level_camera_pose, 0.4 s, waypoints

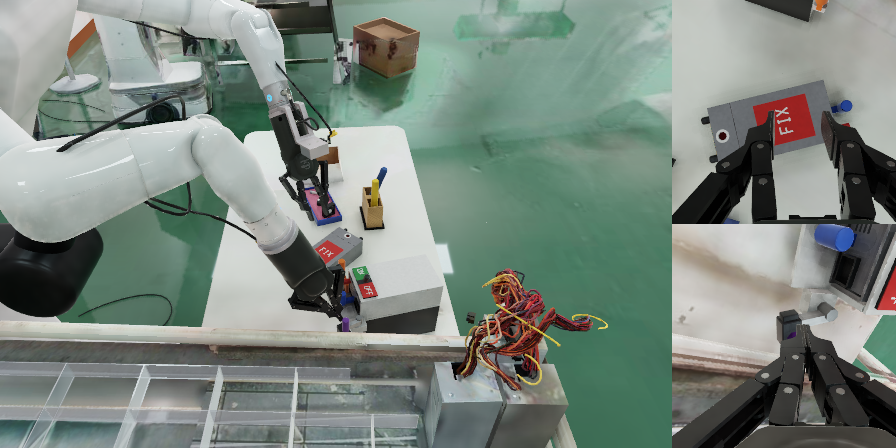R -2 730 604, 40 91 8, 82 -40 41, 0. L -48 708 886, 30 85 -44, -82 0 -57, 36. Camera 876, -1 64 77, 100 1 0
R500683401540591508582460541000 L488677471530585456418500443036

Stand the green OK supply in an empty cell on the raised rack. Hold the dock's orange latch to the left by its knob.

R499677404540591508587460528032 L488677471530585456418500443034
